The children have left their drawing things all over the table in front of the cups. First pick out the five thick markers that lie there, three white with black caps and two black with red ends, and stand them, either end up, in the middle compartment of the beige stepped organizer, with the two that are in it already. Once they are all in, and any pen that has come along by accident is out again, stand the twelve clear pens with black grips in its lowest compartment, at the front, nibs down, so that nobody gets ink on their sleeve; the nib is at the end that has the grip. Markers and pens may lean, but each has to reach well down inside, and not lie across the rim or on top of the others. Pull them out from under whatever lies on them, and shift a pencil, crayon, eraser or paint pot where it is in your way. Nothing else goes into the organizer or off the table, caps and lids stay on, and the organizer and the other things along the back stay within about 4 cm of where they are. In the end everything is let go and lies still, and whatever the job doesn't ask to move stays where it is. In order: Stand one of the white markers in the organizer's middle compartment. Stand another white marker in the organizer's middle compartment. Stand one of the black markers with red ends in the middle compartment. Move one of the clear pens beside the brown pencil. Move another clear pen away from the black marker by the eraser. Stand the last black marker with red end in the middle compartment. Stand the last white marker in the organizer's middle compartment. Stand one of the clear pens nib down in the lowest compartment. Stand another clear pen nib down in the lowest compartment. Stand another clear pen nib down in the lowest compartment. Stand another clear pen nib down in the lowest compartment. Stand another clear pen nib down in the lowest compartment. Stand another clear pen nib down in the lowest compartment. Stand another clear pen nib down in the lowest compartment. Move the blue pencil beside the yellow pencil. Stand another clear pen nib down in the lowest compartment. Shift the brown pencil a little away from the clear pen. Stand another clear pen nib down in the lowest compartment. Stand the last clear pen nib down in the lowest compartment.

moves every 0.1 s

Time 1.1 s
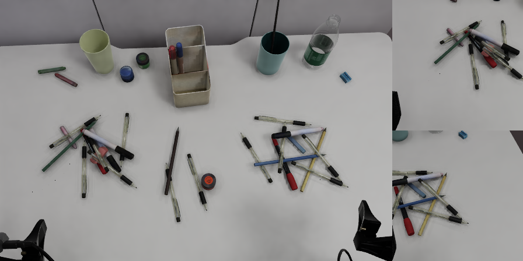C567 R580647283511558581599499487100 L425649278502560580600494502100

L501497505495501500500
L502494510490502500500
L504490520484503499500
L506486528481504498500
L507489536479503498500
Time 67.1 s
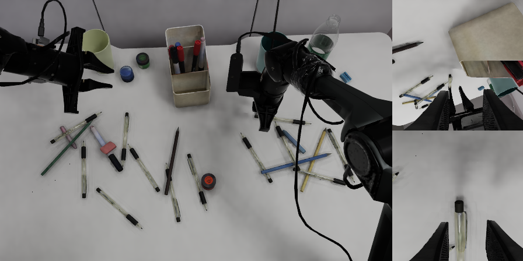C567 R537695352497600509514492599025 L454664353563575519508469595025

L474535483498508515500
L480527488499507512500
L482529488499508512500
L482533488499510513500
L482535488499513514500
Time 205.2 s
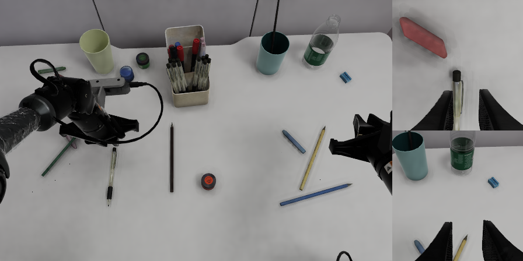C567 R576650325500553585600497502020 L452694331508600499600492501019

R503500497 L498501495493503508500
R501501498 L498501494496501504500
R501501498 L499501495
R500501498 L500501495
R500501498 L500500496
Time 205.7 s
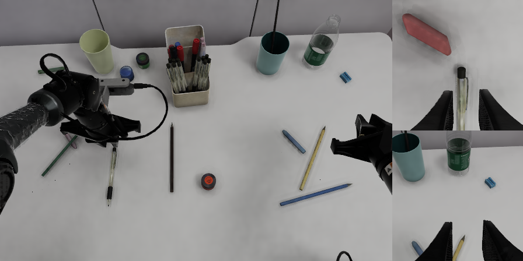C567 R577650325501553585600497501020 L451694330504600495600496500019

R500502498 L500500497
R500502499
hold
hold
hold
L500509500498501500500
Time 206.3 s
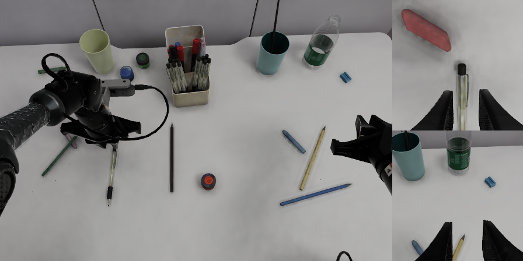C567 R577650325501553585600497501020 L451694330503600494600497500019

L499518500496502501500
L499523499494503502500
L499523499494502502500
L499519499495502502500
L499515499496502501500
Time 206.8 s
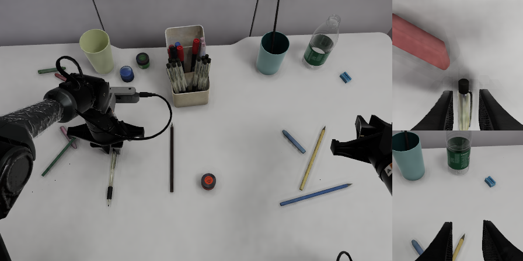C567 R577651325501553585600497501020 L451703329500599486600499499019

L499511499497501501500
L499508499
L499505499
L499503499
L499502500500501500481
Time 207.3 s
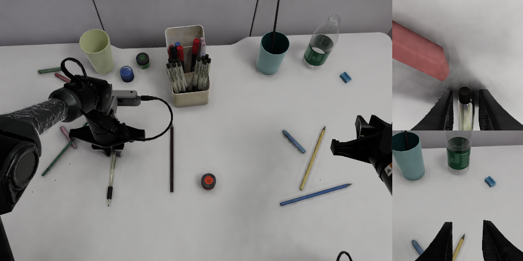C567 R577651325501553585600497501020 L451706328500599483600500498014

L499502500499501500481
L499502500500501500493
L499502500500501500493
L499497501503501499493
L500491503505501498493
L500482503510501495493
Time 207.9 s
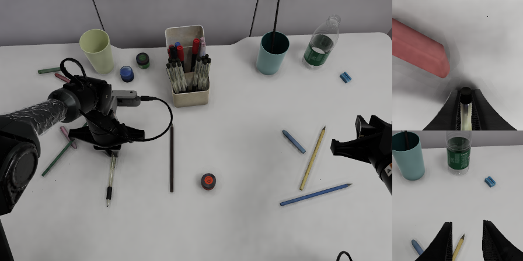C567 R577651325501553585600497501020 L451705328500599485600500497008

L500475504515501492493
L500472504518501490493
L500472503519501488493
L501473501519501489493
L501473500519501489493
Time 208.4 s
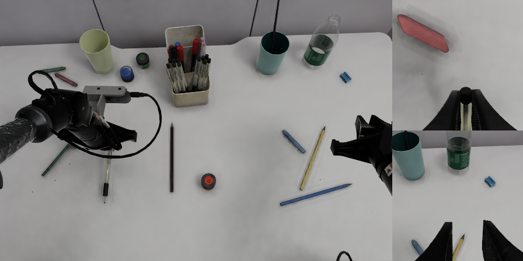C567 R577651325501553585600497501020 L451694329511599508599489492008

L501474500519501491493
L501476499518501492493
L505463503519501492493
L510449507521502492493
L516440513523503491493
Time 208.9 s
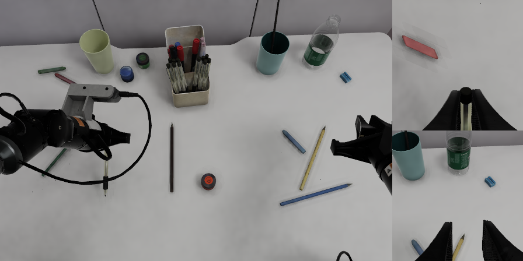C567 R577651325501553585600497501020 L453680329522592532597483484008

L522437515523504491493
L527439518523505490493
L531438522523506490493
L536438529523506489493
L538438532523506489493
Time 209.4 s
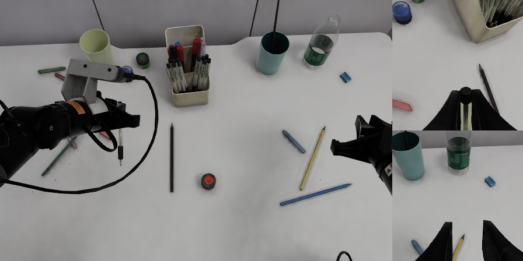C567 R577651325501553585600497501020 L463660336533579552593479471008

L540443533521506490493
L540448534520505491493
L538459532517504492493
L534466530515503493493
L524476522511502494493
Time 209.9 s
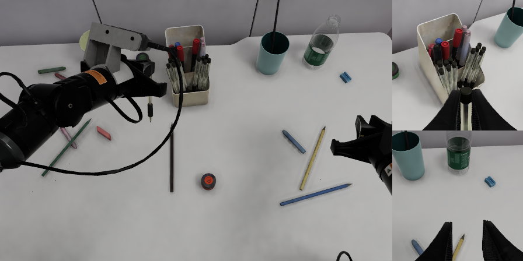C567 R577651325501553585600497501020 L479642350546559566588479457008

L523479520511501494493
L524479522511501495493
L525479523512500495493
L524480523513499495493
L522484521513498495493
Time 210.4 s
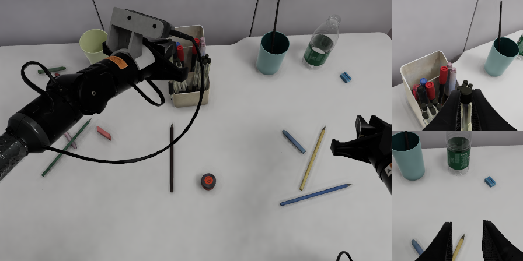C567 R577651325501553585600497501020 L489638358550548572586482452008

L520486520512498496493
L516488518512497497493
L514488516511496497493
L508489512509496497493
L507490511508496498493
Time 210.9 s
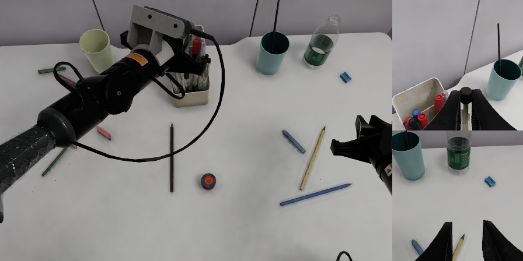C567 R577651325501553585600497501020 L496637363549539578586487451008

L506491510508495499493
L505491509507496499493
L504492508507495500493
L503493508507494499493
L503493508508494500493
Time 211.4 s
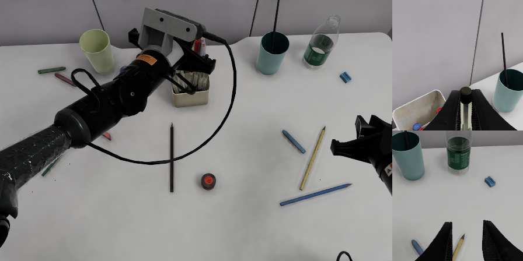C567 R577651325501553585600497501020 L499637366546533582588493453008

L503493508508493501493
L503493508509492502493
L501493506507493501493
L498493505504495499493
L497492504502497498493
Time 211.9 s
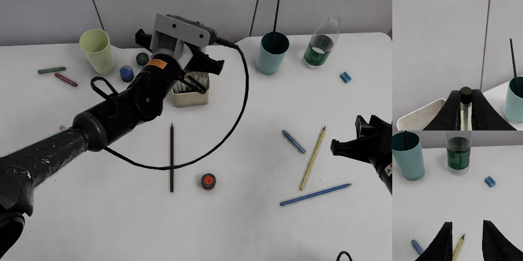C567 R577651325501553585600497501020 L501638367540529587591500458008

L496492503502498498493
L496492503502498498493
L496493503501497498493
L497494502
L498495502
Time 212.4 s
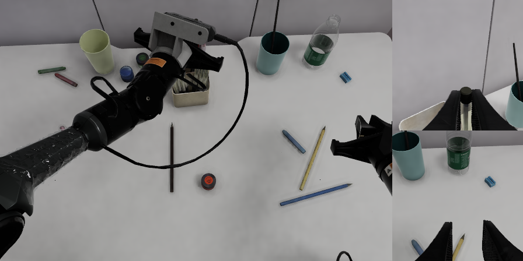C567 R577651325501553585600497501020 L500637368539528588592499460008

L499496500
L500498500
hold
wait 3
L501508500500499500493
L501517500500496500493
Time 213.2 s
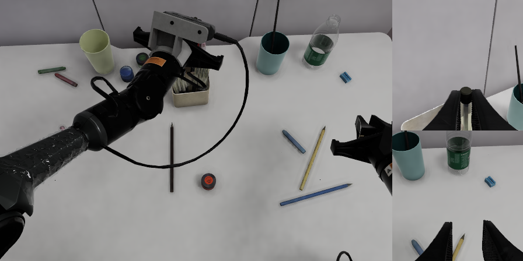C567 R577651325501553585600497501020 L500636368538526589592499461008

L501530501500493500493
L501545500499491502493
L500553500498491503493
L500554499498491503493
L499551498499492501493
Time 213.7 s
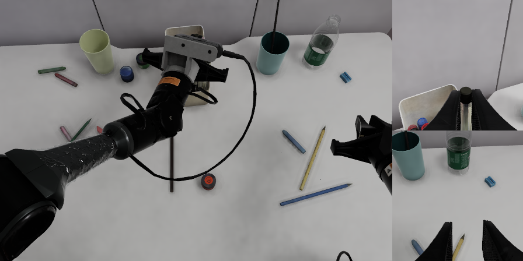C567 R577651325501553585600497501020 L500651369526527593596500473008

L499549497499492501493
L499543497499494500493
L500538496499495501493
L499532496499496501493
L500528496499497501493
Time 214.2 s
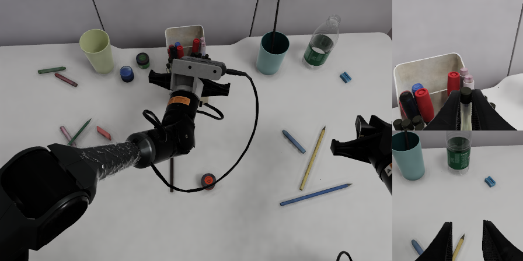C567 R577651325501553585600497501020 L501664368518526595598501481008

L499525496
L498522497
L498520497499498501493
L499519497
L500516497499500501514
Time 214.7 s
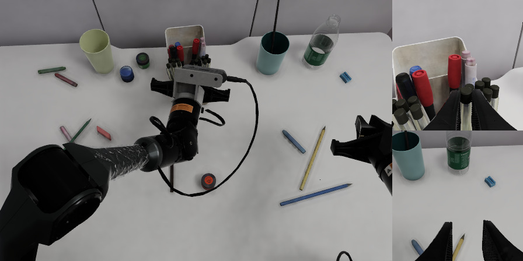C567 R577651325501553585600497501020 L500670368515526595599501484008

L499513497499500501514
L499509498499500500510
L499508498
L499502492
L498495487500502500500
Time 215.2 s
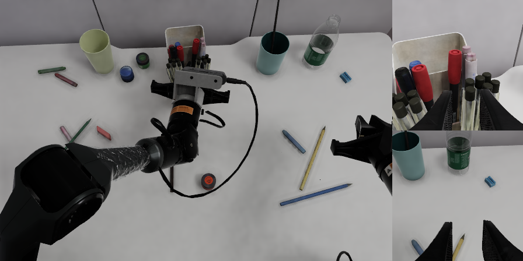C567 R577651325501553585600497501020 L500671367515527595599501484021

L495480476501504500500
L491464468502505498500
L485462467502504498500
L480469468501503499500
L479480474
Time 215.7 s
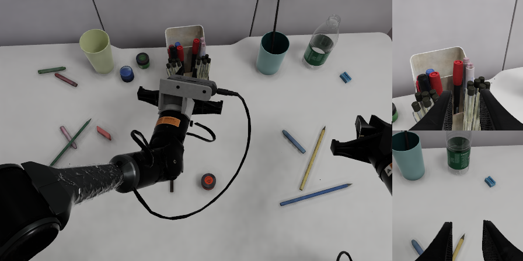C567 R577651325501553585600497501020 L496658355520525595598499479021

L475486475
L472488474499501501500
L478493481
L479495482
L477496481
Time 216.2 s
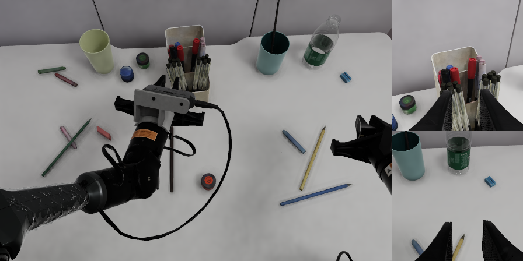C567 R577651325501553585600497501020 L488653347521525595598499478021

L475497479
L475496480
L477498482
L479499484
L481500486
